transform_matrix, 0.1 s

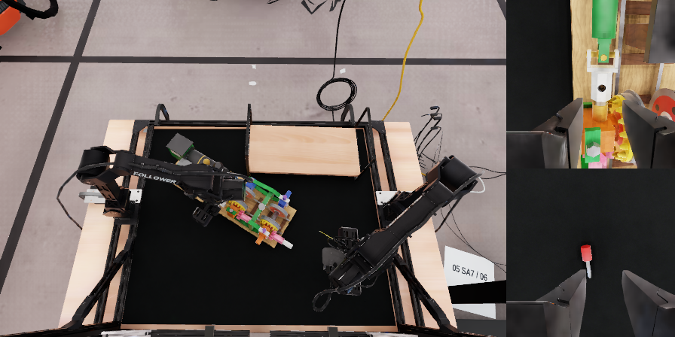R -173 -250 86, 4 9 -100, 100 -6 3, 25. L 13 126 99, 14 -7 -99, 84 -53 16, 26. Camera -297 6 1043, 41 1 -91, 1 -100 -1
right matrix: 0.061 0.997 0.036 -0.173 0.994 -0.064 0.092 -0.250 0.094 0.030 -0.995 0.086; gripper: 0.025
left matrix: 0.530 0.836 0.139 0.013 0.848 -0.526 -0.071 0.126 0.014 0.155 -0.988 0.099; gripper: 0.026

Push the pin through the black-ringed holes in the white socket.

right matrix: 0.036 0.999 0.021 -0.177 0.995 -0.038 0.090 -0.260 0.091 0.018 -0.996 0.085
left matrix: 0.530 0.836 0.139 0.013 0.848 -0.526 -0.069 0.126 0.015 0.154 -0.988 0.099; gripper: 0.025
